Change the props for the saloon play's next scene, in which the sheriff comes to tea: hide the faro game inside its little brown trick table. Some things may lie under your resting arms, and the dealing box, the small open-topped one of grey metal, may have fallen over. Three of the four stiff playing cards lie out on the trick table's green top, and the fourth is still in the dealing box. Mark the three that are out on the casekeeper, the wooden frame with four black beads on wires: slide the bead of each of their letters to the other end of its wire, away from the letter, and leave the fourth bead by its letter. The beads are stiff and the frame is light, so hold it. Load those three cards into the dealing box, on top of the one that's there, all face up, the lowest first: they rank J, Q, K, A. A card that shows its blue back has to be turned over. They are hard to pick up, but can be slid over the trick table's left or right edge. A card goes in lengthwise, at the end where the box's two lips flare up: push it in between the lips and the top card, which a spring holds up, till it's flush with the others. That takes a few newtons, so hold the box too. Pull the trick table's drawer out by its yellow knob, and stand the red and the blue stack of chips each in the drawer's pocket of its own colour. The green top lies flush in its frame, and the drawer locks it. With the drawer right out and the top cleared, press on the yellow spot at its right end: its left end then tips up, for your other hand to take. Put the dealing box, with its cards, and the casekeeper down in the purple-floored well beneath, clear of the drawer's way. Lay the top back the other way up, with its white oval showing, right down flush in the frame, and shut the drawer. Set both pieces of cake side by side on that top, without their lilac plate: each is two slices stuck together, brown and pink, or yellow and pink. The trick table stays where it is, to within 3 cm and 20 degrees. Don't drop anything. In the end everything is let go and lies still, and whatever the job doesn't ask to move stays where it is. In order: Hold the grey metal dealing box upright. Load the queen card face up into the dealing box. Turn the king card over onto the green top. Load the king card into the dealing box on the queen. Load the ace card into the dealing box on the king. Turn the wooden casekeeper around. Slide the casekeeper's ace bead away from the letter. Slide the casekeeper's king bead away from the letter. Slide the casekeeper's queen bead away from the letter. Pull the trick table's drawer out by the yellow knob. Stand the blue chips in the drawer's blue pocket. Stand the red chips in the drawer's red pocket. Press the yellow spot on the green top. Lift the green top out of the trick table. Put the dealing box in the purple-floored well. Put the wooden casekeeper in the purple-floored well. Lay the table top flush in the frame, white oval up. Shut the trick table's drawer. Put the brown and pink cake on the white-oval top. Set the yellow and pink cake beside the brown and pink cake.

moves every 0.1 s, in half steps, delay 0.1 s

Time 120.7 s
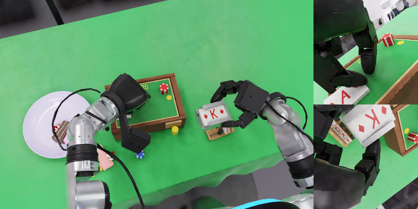C567 R544654308433571480470498595053e588640256 L489664318492597523416506446007e472631257

L488498498
L487498496
L486500498
L486498498
L492500498
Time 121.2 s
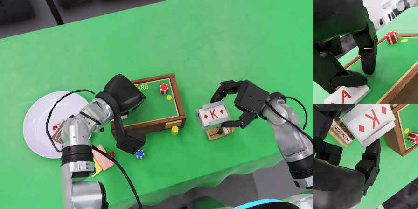C567 R544654308433571480470498595053e588640256 L486664317492597523416506446007e471630256

L496500499
hold
hold
L496500499
L494500498
L496500499
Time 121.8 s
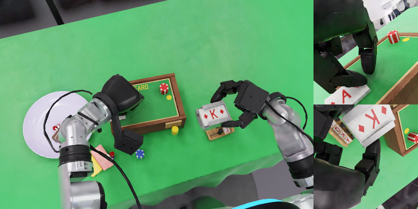C567 R544654308433571480470498595053e588640256 L485664317493597523416507446007e470630256

hold
L499490502
L502480501
L502464501501498498500
L503448503502498494500
